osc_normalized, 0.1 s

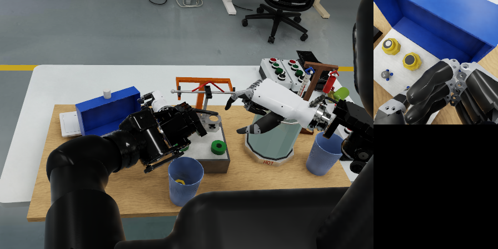R 386 -16 252, -9 83 -55, 66 46 59, 46, tips -47 120 181, -50 186 196, -54 128 145, -73 134 134, -93 140 125. L 554 172 71, 17 51 -84, 88 -46 -10, 34, tips 34 106 190, 37 176 201, 41 122 149, 63 127 142, 84 130 134. Camera -116 200 742, 70 -16 -70, -12 -99 10

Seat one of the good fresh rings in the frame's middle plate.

[0.000, 0.000, 0.000, 0.000, 0.000, 0.000, 0.08, 0.000, 0.000, 0.000, 0.000, 0.000, 0.000, 0.000, 0.000, 0.000, 0.000, 0.000, 0.000, 0.000, 0.000, 0.000, -0.005, -0.003, -0.002, -0.007, 0.006, 0.003, 0.32, 0.000, 0.000, 0.000, 0.000, 0.000, 0.000, 0.000, 0.000, 0.000, 0.000, 0.000, 0.000, 0.000, 0.000, 0.000]
